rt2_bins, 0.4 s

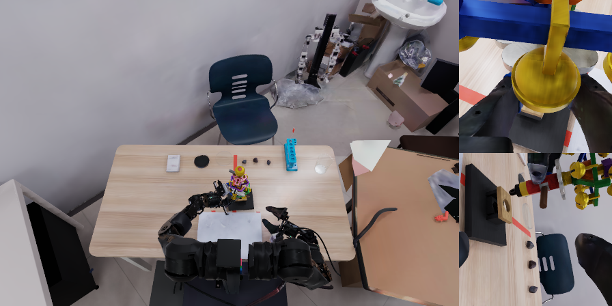R 252 -122 115, 56 82 -9, 31 -10 95, 80. L 347 1 113, 37 -87 -33, -92 -38 -1, 22. Camera -139 9 1249, 53 2 -85, 1 -100 -2

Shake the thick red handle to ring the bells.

0 128 128 128 128 128 128 29 127 128 128 127 129 128 255
